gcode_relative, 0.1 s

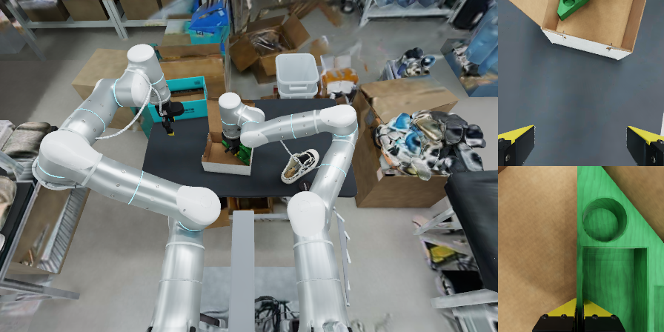R 739 86 30, 1 1 -100, 70 -72 0, 5. L 739 392 270, 0 0 -100, -99 -12 0, 85. Camera -117 -18 1266, 53 2 -85, 0 -100 -2

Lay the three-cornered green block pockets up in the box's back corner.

T1 G91 G1 X0.1 Y-0.5 Z0.1 A0.0 B0.0 C0.0 S0.0
T2 G91 G1 X0.0 Y0.0 Z0.0 A0.0 B0.0 C0.0 S85.1
